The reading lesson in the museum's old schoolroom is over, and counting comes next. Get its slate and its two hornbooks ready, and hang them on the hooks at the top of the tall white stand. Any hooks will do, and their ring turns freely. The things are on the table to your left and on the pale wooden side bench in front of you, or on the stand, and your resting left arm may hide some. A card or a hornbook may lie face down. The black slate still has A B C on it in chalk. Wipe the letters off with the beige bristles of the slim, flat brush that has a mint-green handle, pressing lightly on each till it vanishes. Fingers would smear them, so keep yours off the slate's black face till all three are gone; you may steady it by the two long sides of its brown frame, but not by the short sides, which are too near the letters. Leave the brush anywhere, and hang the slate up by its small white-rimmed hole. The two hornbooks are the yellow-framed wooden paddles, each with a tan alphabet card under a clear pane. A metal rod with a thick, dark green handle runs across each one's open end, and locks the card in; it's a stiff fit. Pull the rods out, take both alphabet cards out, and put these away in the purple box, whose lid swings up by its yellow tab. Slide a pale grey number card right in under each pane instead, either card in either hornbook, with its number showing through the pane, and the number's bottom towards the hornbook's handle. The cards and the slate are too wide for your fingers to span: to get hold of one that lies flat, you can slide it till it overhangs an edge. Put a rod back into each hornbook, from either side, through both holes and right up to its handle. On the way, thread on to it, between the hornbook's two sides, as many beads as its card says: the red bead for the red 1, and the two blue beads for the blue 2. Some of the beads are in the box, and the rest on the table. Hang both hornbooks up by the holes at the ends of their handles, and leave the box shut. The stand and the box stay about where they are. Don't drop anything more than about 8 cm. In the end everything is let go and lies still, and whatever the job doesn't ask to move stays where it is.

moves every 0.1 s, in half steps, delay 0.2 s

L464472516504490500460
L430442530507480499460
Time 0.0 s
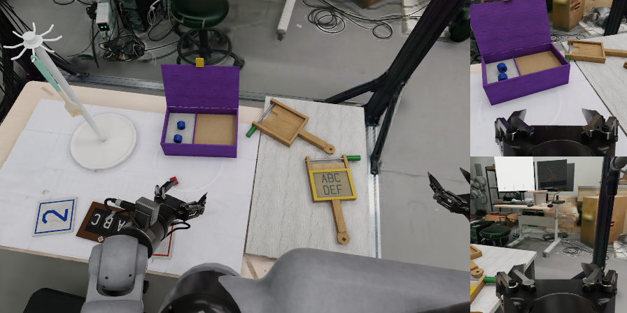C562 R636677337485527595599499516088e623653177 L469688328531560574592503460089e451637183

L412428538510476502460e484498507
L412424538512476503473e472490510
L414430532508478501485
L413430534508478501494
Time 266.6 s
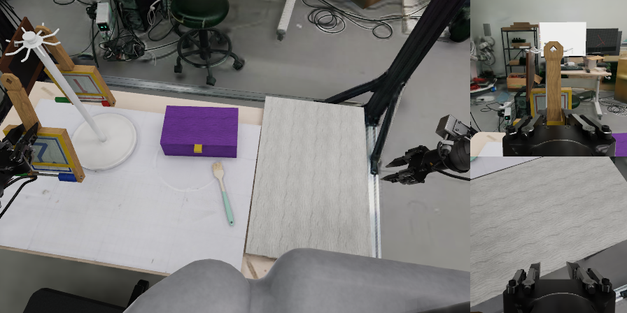C562 R596683338466592519549501587041e662554265 L391633342506521598600503494022e423569200

L501500524
L501496520
L500494517
L500496515
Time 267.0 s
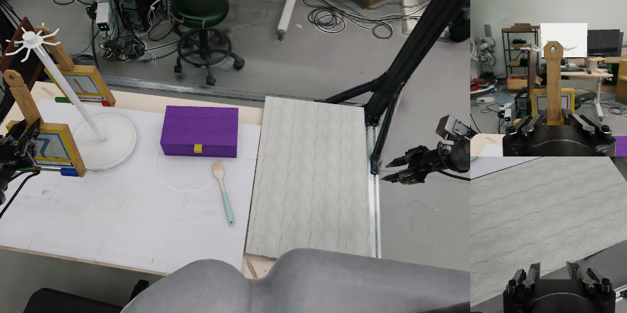C562 R596683338466592519549501587041e662554265 L390634346505520598600503494022e420570203

L499496514
L500496515
L499496513
L499496508
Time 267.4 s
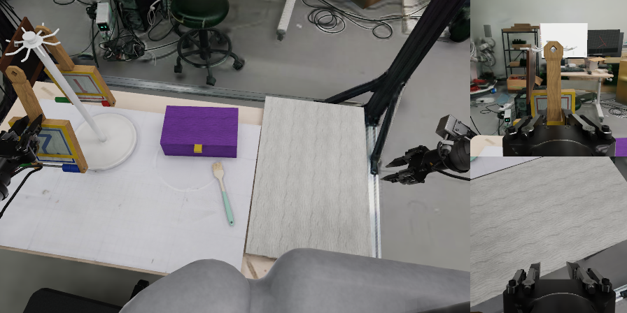C562 R596683338466592519549501587041e662554265 L390634348505520598600503494022e419570205

L499494504
L499494504
L499494504
L499494502
L499494502
L500494504
L500494504
L499494502
L501496503
L501496503
L499494502
L499494502
L501496503
L501496503
L501496503
L501494503
L499494502
L501496503
L501496503
L501496503
L501496503
L501496503
L501496503
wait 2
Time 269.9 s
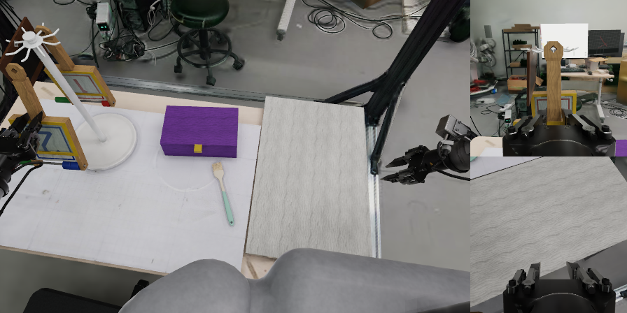C562 R596683338466592519549501587041e662554265 L390634350505520598600503494022e418571206

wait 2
L500502511
L499504519
L499504523
L496504520
L498504521
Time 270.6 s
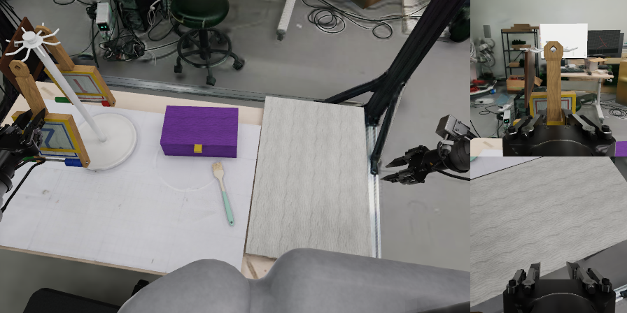C562 R596683338466592519549501587041e662554265 L391634352505520598600503494022e417571208

L496504520
L498504521
L498504521503500499490
L499506525513502499490
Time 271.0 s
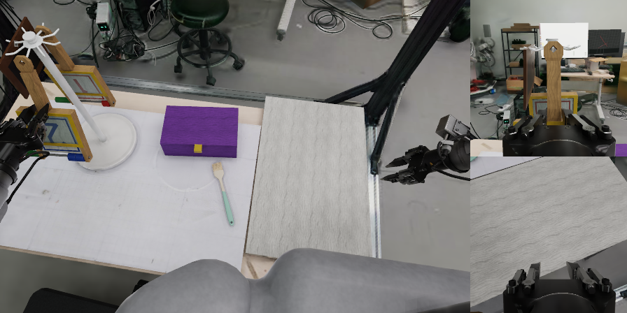C562 R596683338466592519549501587041e662554265 L391635357505520598600502494022e414573211

L497506525522500498490
L499512519520500497490
L498508510510500497490
L497508507507498499490
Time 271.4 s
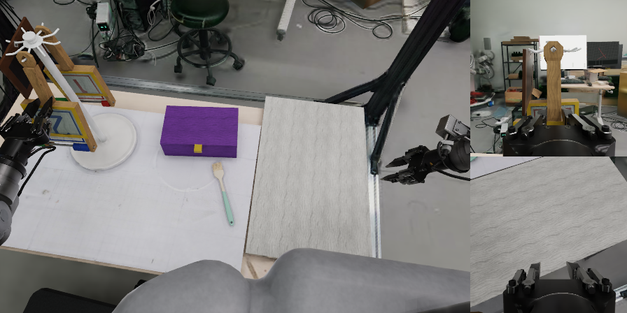C562 R596683338466592519549501587041e662554265 L391636362506509599600502493022e411577216

L496502509511498500490e493538501
L500508511511500500490e491548501
L496502511513500499490
L497504512512500498490
